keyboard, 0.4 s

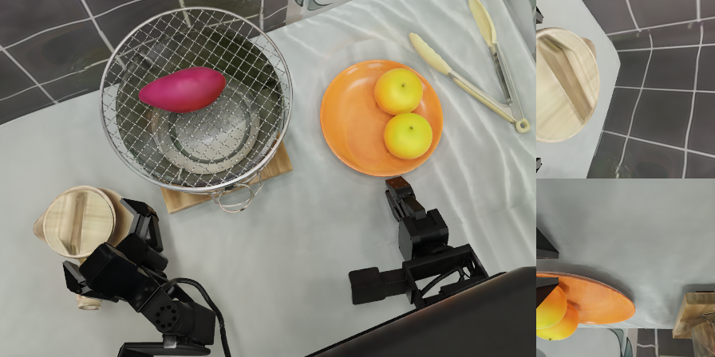R 202 813 127, -22 55 81, -15 -83 53, 18. L -250 745 63, -70 40 59, 65 0 76, 107. Camera 841, 0 98 18, 100 0 0

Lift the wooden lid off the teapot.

R> a1 f3 w12 e3 x1 L> a13 f7 w11
